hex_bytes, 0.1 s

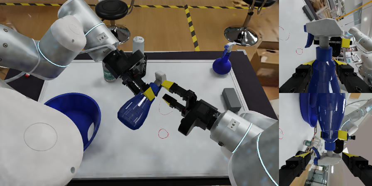R 92 579 494, -78 -1 63, -14 -97 -19, 86. L 39 579 473, 66 52 -54, 28 -84 -47, 53. Camera 813, 1 76 64, 100 -2 0

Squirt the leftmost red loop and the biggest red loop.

7DC8156E28008008000068467F581E80482C83EDD4
